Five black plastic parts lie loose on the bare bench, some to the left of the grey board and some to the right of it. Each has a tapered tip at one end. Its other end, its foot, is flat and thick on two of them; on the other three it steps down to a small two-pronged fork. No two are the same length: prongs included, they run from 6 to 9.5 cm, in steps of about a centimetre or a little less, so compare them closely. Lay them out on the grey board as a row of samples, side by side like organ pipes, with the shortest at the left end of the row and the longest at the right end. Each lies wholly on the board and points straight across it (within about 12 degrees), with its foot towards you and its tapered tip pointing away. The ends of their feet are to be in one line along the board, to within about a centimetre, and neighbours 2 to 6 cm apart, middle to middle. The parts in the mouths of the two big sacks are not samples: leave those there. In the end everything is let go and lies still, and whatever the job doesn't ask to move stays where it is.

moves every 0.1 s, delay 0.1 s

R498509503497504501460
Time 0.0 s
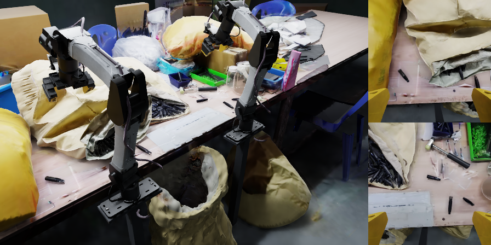C533 R534610572470588537578501562094 L401610457471588538578499562094

R496519507495509502460
R492537514488523505468
R490549519482535507486
R489556520476547507493
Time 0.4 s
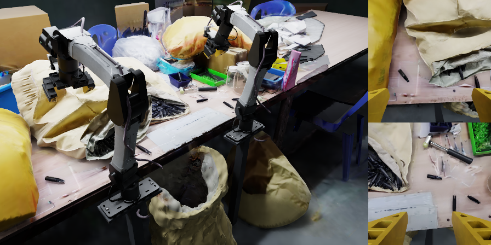C533 R533620576473590533587509548042 L401610457471588538578499562094

R488556519475554508500
R488552519476559507500
R489549517478562505500
R489549517480563503500
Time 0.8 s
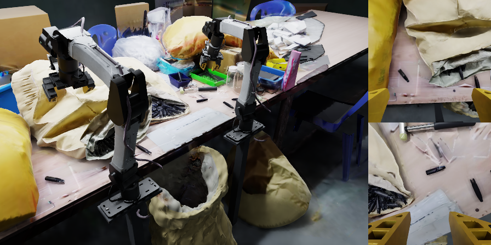C533 R529639582483597519598519492042 L401610457471588538578499562094

R489550517481564501500
R490553518483565498500
R489555520485565496500
R488551521490557495500
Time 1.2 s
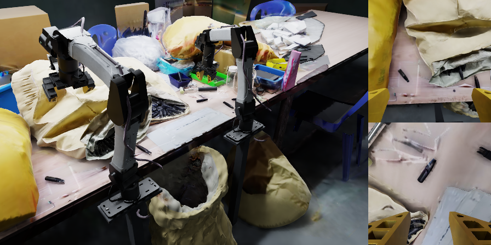C533 R527659587495600502574505433042 L401610457471588538578499562094

R487545522495550495500
R489531518500535497500
R491520513502523499500
R494507509503512500500
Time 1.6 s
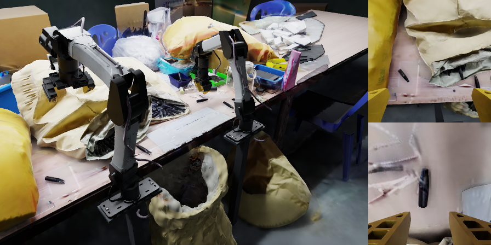C533 R524673591500600497542497409042 L401610457471588538578499562094

R496503505502506499500
R498503503501503499500
R498503504
R497502503
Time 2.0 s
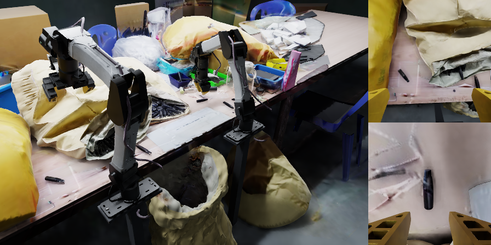C533 R524674592500600497537498407042 L401610457471588538578499562094

R497502504
R497501503
R498499503
R498498503
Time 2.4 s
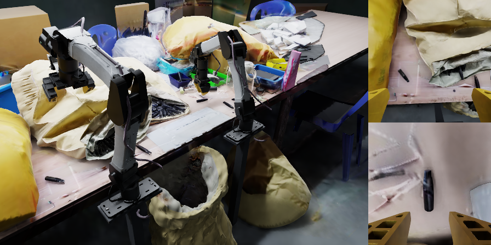C533 R524675592501600497537497407042 L401610457471588538578499562094

R499498503
R499498503
R498498502
R499498502
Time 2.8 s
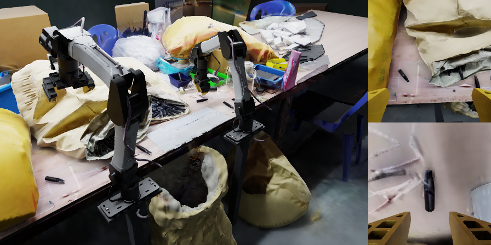C533 R524674592501600498537498407042 L401610457471588538578499562094

hold
hold
hold
hold
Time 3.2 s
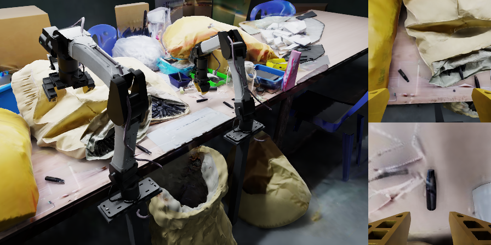C533 R524674592500600498537498407042 L401610457471588538578499562094

R501505498
R502510497
R503524495
R506537490498500498500
R508537486496500497500
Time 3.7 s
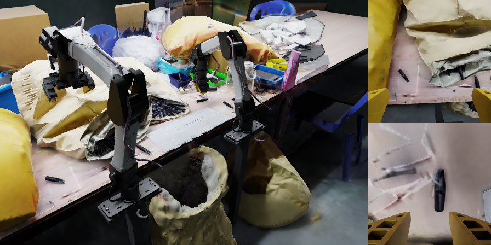C533 R522678595498600503537504407042 L401610457471588538578499562094

R508531485495500497500
R507518488496500497500
R506511490496500498500
R506508490497500498500
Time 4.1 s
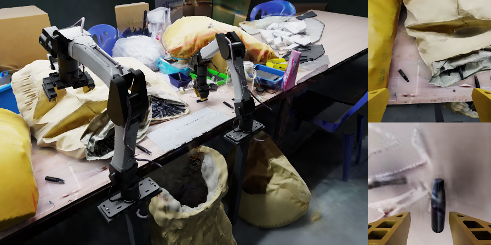C533 R523684594499600501537502407042 L401610457471588538578499562094

R506508490497500498500
R506508490497500498500
R506508490497500498500
R504505492497500498500
R502503496
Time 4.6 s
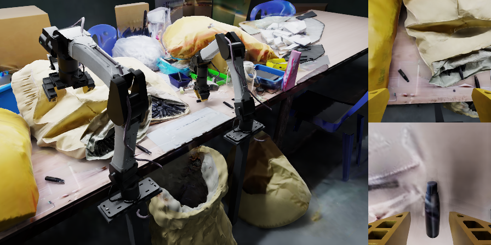C533 R524685592500600500537500407042 L401610457471588538578499562094

R501502497
R501501498
R501501498
hold
R501500499500500500466 L498504498499501501495
R500500499500500500466 L496508496498501501495
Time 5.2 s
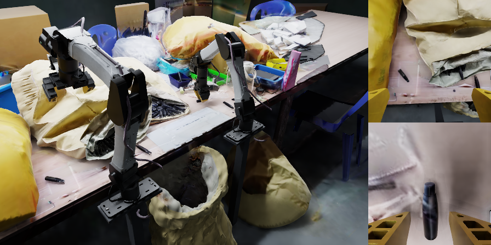C533 R524686592500600499537499407022 L401610457471588538578499562092

R500500500500500500486 L491517491494505503500
R500499500500500500492 L487522486491508506500
R500488500500500500492 L482532480484515509500
R500477500500500500492 L480536475479522511500
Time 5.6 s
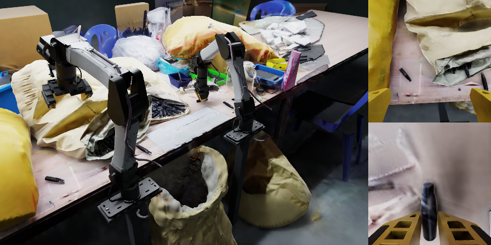C533 R524686591501600498537498407016 L397619455472590533582504557090

R492457486501492501490 L479537472476529511500
R481439478505484504490 L479536472474534510500
R469437458507470506490 L479536475473537507500
R463446445508460508490 L479537477472539504500
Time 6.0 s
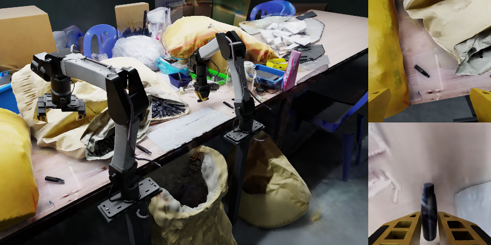C533 R521675580504600494549493413016 L391632447472594519593521530090

R465467428505450506490 L480537477473540502500
R470483420501445503490 L481536477475541501500
R472489419501441502490 L482537478476542498500
R471490420501439503490 L483538478477542496500
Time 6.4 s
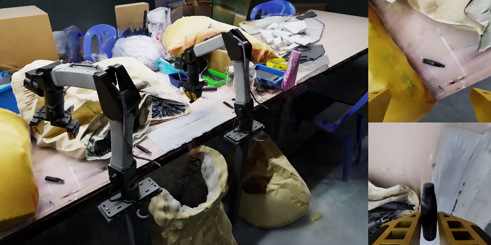C533 R509669553503600498588496453016 L385645442478597505597523488090

R471490419501438504490 L483541479479542494500
R470491420500437504490 L484543479480542493500
R470494421500440504490 L487542481483539493500
R468498422499442504490 L490541483485535492500
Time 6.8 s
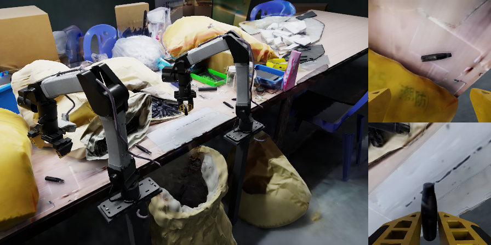C533 R499669524504600499598496519016 L380660436484599494585510448090

R469507434499453504490 L493535487489528493500
R469514445499461504490 L495530490492522494500
R477515468499476504490 L498522493495515497500
R482514483499486504490 L499516494496509498500
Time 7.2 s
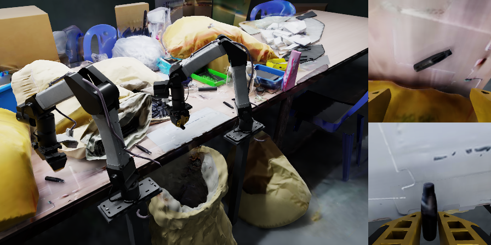C533 R493676503506600501580495560016 L378670434488599489571501430090

R487505495499494505490 L500509495497505499500
R492501498499496503490 L499505496498503499500
R496498499499497502490 L499502496
R496498499499497502490 L499502497
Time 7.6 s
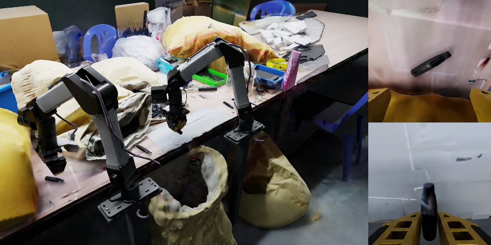C533 R491677503503600500578497562016 L378672434489599488569499427090

R496498499499498502490 L499502497
R496498499 L499502497
R497498499 L499502497
R498498499 L499501498
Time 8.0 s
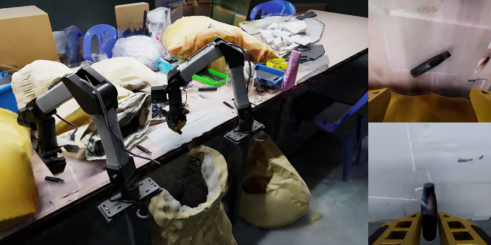C533 R490677502502600500577498563016 L378672433489599488568499427090

R498498499
R499498499
R499498499
hold
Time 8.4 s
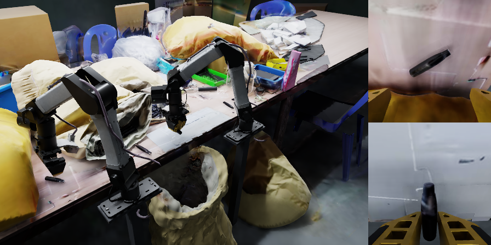C533 R490677502502600500577499564017 L378672433489599487568498426090

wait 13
R498503500 L499506500
R497506499 L499511500
R498516498 L500526499500498499500
R500525498 L502537499
R505527499501500496490 L504535498
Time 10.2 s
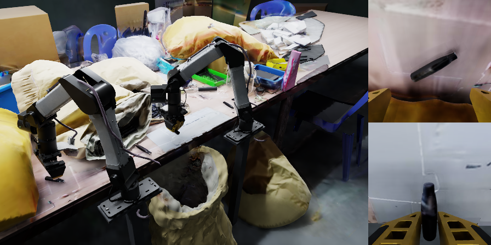C533 R487678502495600500577504564017 L376680433487598488568500426090

R510527499501500493490 L505526498
R510522499501500493490 L502512499
R509518499501500494490 L501504500
R509516499501500494490
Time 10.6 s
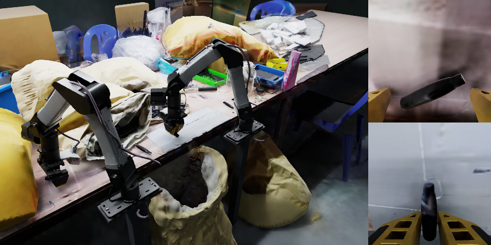C533 R487681502496600500577503564017 L378686433489599487568498427090

R509515499501500494490
R509515499500500494490
R509515498500500494490
R507512499500500495490
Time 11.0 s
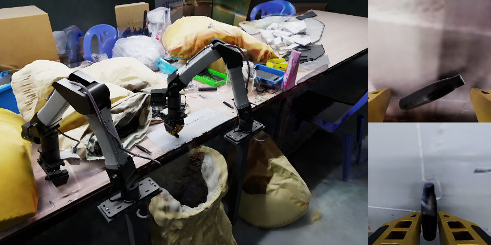C533 R488683502499600500577501564017 L378686433489599487568498427090

R504507499
R501502500
hold
hold
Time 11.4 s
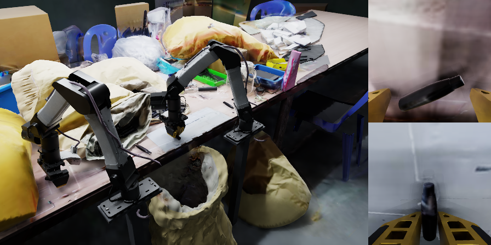C533 R489685502501600500577499564017 L378686433489599487569498427090

R501500500500500500514 L500499501500500501460
R501500500500500500514 L500499501500500501460
R500496500500500501510 L500499501500500501460
R498492500500500503500 L499498501500500501460
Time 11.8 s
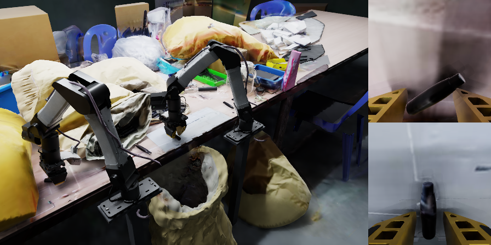C533 R489685502502600500577499564029 L378687432489599487569498428039

R497483500500500506500 L499498501500500501468
R496474499499500509500 L499498501500500501488
R496461503498502512500 L499498501500500500492
R497452506498505514500 L499498500500500500492
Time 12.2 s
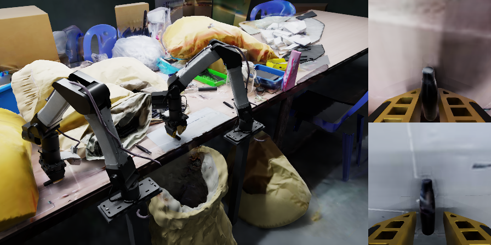C533 R489681502497600500577502564029 L378687432489599487569498428016

R510457520498513510500 L499498500500500501492
R524465532498521506500 L499497501
R534476544498529502500 L499487500
R536481546497534502500 L499477500
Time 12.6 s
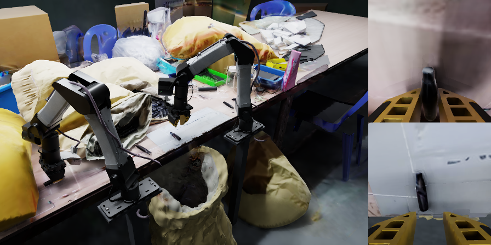C533 R495671509490600499586509550029 L378687432490599487569498428016

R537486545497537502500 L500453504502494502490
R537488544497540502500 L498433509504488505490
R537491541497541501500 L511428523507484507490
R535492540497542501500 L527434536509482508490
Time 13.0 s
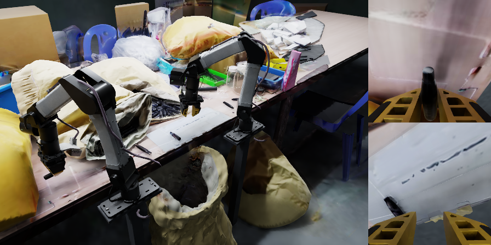C533 R508668524491600501599509511029 L382670433493599486575496434008

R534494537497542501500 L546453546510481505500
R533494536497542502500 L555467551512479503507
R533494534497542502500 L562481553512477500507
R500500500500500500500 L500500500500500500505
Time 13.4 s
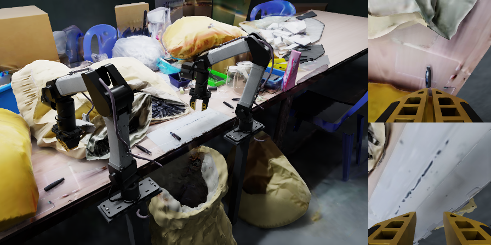C533 R519668537492600501594508466029 L399657448488599492583505444005

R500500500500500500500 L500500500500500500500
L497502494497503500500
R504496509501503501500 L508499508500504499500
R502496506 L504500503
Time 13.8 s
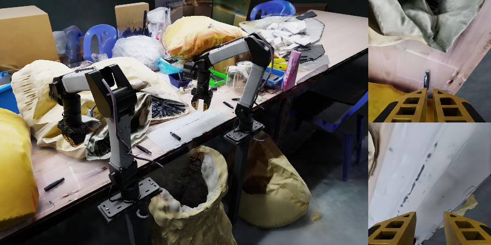C533 R519669535493600499594506467029 L399657447488599492583506444005

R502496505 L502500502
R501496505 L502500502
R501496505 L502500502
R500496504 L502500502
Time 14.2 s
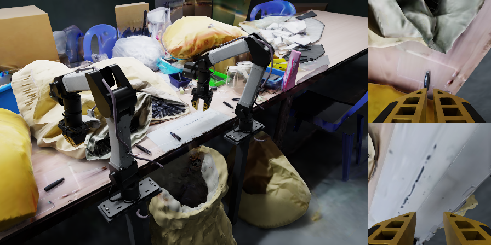C533 R519669536493600499594506466029 L399657447488599492583506445005

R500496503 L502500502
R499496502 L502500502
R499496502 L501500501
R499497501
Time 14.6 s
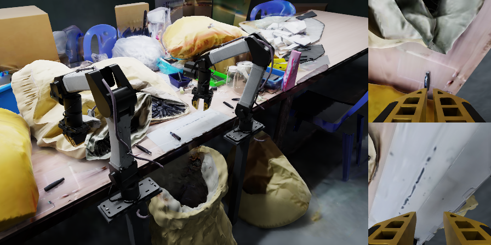C533 R519668536492600499594507466029 L399657448488599492583506444005

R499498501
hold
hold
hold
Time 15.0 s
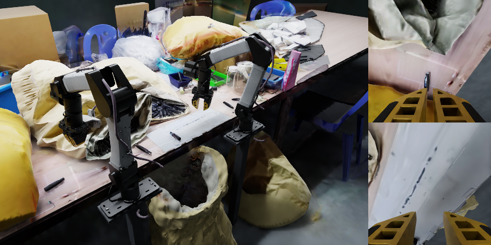C533 R519668536492600500594507466029 L399657448488599492583505444005

hold
L492503493499499500536
L485507485499498500536
L467517468497501499517
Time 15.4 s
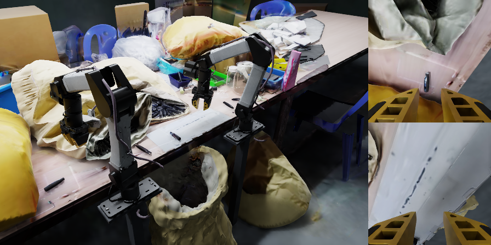C533 R519668536492600500594507466029 L398657446489599492584505446040

L454527454494505498500
L455538451492510496500
L463543455491514495500
L478539469492514495500
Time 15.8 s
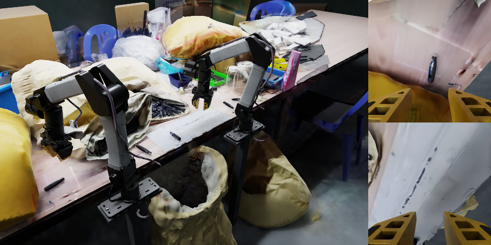C533 R519668536492600500594507466029 L383665434489599491584504446040

L490534480493512496500
L499522488495509497500
L501513490496505497500
L500509491496503498500
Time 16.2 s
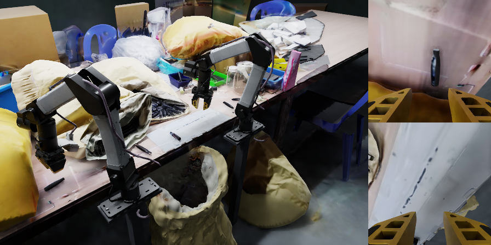C533 R519668536492600500594508466029 L380672431490599489579501438040

L499508492496502499500
L500508492496501499500
L499508492496501499500
L500507493497501498500
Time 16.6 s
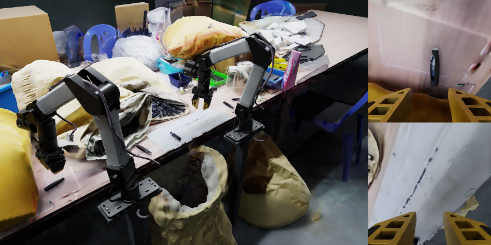C533 R519668536492600500594508466029 L380673430490599488578500437040

L500504495
L500502497
hold
hold
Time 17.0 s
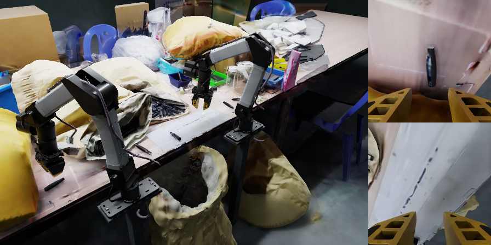C533 R519668536492600500594508466029 L380674429492599486577498437040

hold
hold
L499505499
L498510498500499501500
L499523497
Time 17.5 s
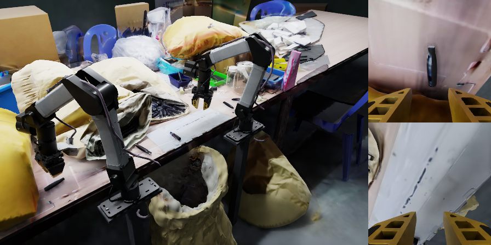C533 R519668536492600500594508466029 L379675429490599486578499437040

L501534497
L503532497
L505524498
L502510499
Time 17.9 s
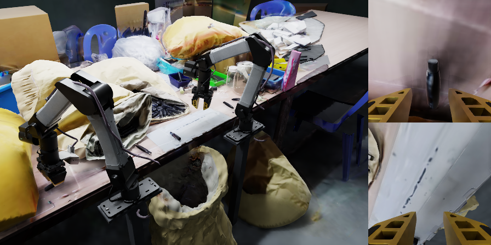C533 R519668536492600500594508466029 L380685428491599486578499437040

L501503500
hold
hold
R503499504500504500500 L500500500500500500467
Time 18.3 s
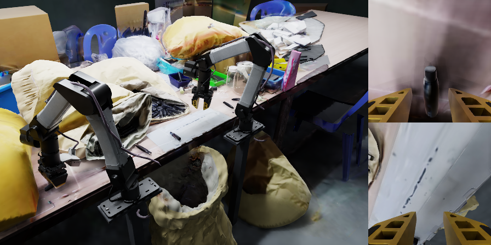C533 R519668536492600500594508466029 L380686428491599486578498437040

R507499508500507500500 L500500500500500500467
R516497517500516500500 L500500500500500500486
R523495522499522500500 L500500500500500500493
R530494528498531500500 L500488500500500500493
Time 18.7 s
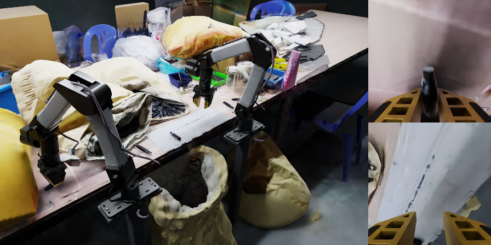C533 R523666541491600502589509454029 L380686428491599486578498437015

R533495531497536500500 L500477500500500500493
R533495532496540500500 L506453507502495502490
R532493532496541501500 L505430516505489506490
R531493532496542502500 L519427534508485510490
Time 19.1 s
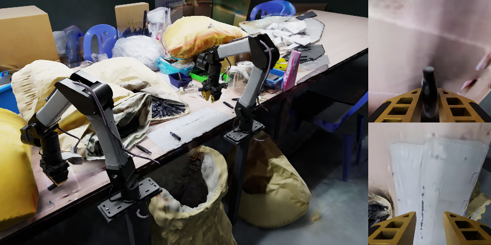C533 R534664553492600504562507422029 L386678426499599483579490440015

R530495531496542502500 L534439549511483511490
R531498531494543502500 L554461557512481507490
R531500531493543503500 L563475559513478504490
R533504533493543503500 L572487558512476499490
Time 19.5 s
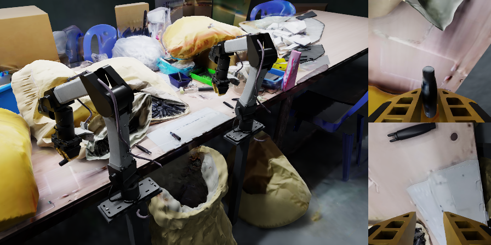C533 R547661566493600506520508402029 L400663442491599490585502447015

R534506535493543504500 L576493555511474496490
R531513532494538504500 L577495554510471494490
R528518530494533504500 L578495553509468493490
R517524521495524503500 L578494552506464492490
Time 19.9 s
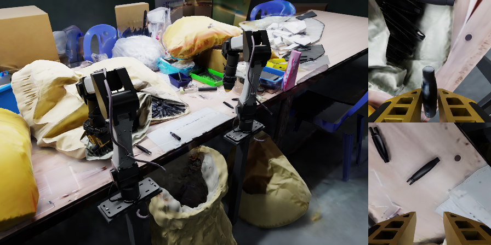C533 R559663577494600505478504402029 L424663460494600496592504460015

R510528515496517503500 L578494553503462491490
R503525505497510503500 L576493556501458492490
R501524497496506503500 L577491557500456492490
R500522491494503502500 L578491556498453493490
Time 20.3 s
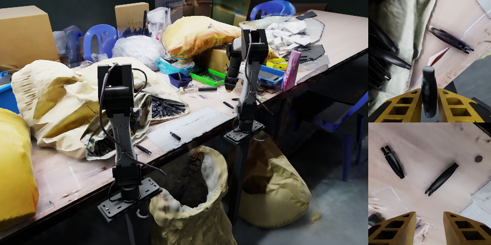C533 R562667583493599509466506406029 L449663477501600494599498488015

R499520489493502502500 L578491555496452494490
R500517490493502502500 L579493554494453495490
R500516490494502502500 L579495554494454497490
R500516490494502502500 L578502553494457498490
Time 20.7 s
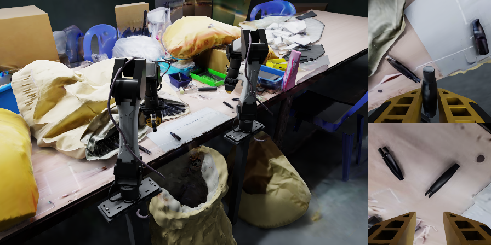C533 R562668583493599508465505406029 L473664495506599489596497527015

R499516490494502502500 L577509551494459499490
R499512492495501501500 L563521539495465499490
R499507495 L550530529496471499490
R500503498 L531527515497480499490
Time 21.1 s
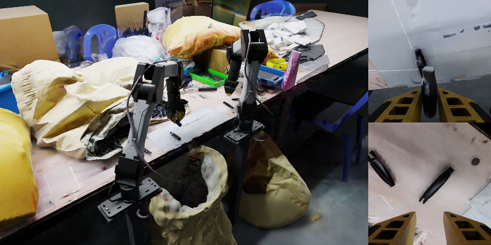C533 R562671580492600503464500407029 L493672508508598484583502556015

L519522509499487498490
L513509505501493498490
L510502500500496498490
L508501496498497499490
